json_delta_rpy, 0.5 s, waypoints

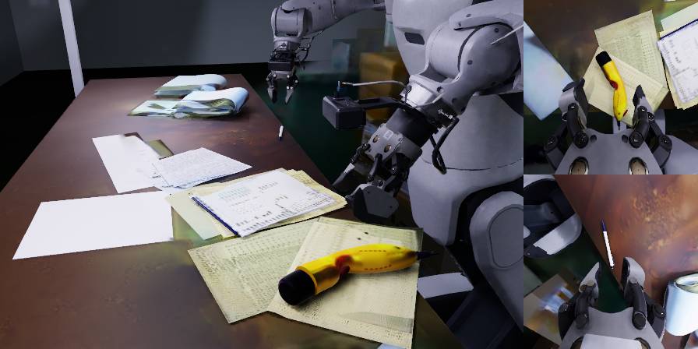R 264 -458 100, 19 32 -93, 88 -47 2, 35. L 351 300 152, 58 -3 -81, -5 -100 0, 79. Camera 585 811 433, -19 -90 -40, -98 20 0

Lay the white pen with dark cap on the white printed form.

{"right": {"position": {"x": -0.8, "y": 11.4, "z": -87.0}, "rotation": {"roll": -10.2, "pitch": 6.2, "yaw": 10.2}, "grip": 0.23}, "left": {"position": {"x": 0.0, "y": 0.0, "z": -0.2}, "grip": 0.67}}
